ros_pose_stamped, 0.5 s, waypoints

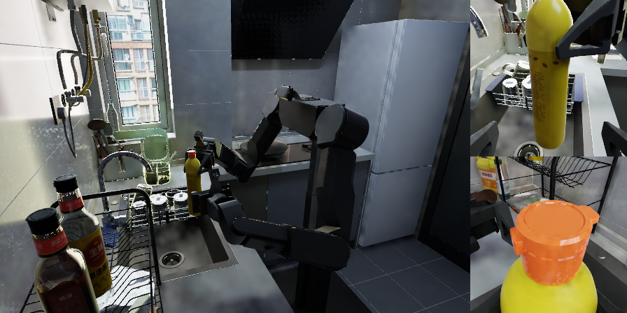R 548 -14 266, 55 79 -26, 82 -57 1, 51. L 527 80 222, 19 -98 -9, -98 -19 0, 84. Base. Camera 687 893 649, -29 -89 -34, -95 31 0
right_pose: {position: {x: 0.5482, y: -0.0137, z: 0.2661}, orientation: {x: -0.703, y: -0.372, z: -0.540, w: 0.277}}
right_gripper: {position: 0.0515}
left_pose: {position: {x: 0.5267, y: 0.0800, z: 0.2225}, orientation: {x: 0.569, y: -0.471, z: 0.520, w: 0.429}}
left_gripper: {position: 0.0836}
base: {forward: 0.0000, left: 0.0000, turn_left: 0.000}

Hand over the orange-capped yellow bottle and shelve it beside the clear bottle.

right_pose: {position: {x: 0.5503, y: -0.0115, z: 0.2633}, orientation: {x: -0.705, y: -0.370, z: -0.536, w: 0.280}}
right_gripper: {position: 0.0108}
left_pose: {position: {x: 0.5405, y: 0.0098, z: 0.2047}, orientation: {x: 0.568, y: -0.476, z: 0.519, w: 0.427}}
left_gripper: {position: 0.0843}
